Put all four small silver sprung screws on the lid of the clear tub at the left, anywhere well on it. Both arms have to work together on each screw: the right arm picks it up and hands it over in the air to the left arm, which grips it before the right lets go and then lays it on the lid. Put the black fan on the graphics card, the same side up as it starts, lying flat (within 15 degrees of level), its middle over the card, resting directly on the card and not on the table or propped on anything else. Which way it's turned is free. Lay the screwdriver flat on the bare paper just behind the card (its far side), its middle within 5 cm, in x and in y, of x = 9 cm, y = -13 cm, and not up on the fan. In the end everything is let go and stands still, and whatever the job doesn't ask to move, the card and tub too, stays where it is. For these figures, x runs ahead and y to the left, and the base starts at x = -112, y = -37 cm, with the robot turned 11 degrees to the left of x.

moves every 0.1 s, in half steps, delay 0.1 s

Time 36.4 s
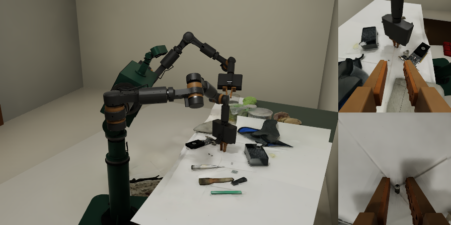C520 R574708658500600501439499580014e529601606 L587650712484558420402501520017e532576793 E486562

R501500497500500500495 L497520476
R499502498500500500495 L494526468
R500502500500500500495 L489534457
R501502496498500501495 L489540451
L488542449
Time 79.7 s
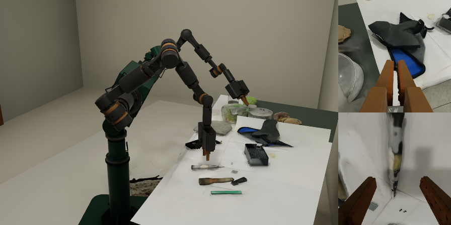C520 R546696611501600500480500598044e502562594 L623669739549569447427500432003e529572794 E486562

R498526501 L568510608
R498508501 L566512609
L564514610
Re501502485 L564518610
Re503502482 L556526597
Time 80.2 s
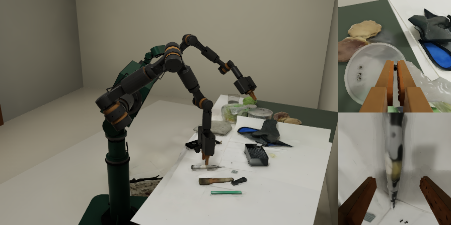C520 R546700612500600500480500598044e505565593 L641670767550569448427501431003e537583802 E486562

L551534587
L530552555
L514570529
L504566511
L501554504
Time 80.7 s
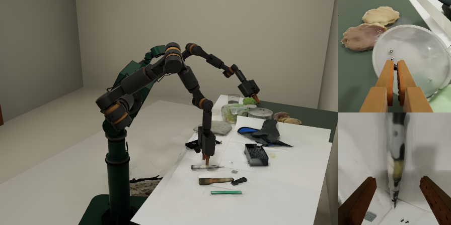C520 R546700612500600500480500598044e506565592 L650682783550570448428501431003e545598808 E486562

L498536501
L500524500
L500512500
L500504500
hold
